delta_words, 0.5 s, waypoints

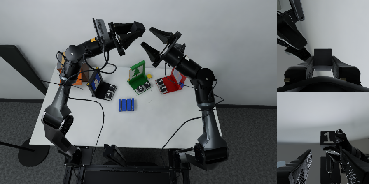R 41 379 408, -80 -29 52, -42 90 -14, 55. L -7 371 439, 92 -23 31, -32 -1 95, 34. Camera 1001, 1 88 47, 100 -1 0

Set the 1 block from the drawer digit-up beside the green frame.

R left 2 down 3 away 9 tipnear 1 close 1 L left 1 up 1 away 4 ccw 1 close 34
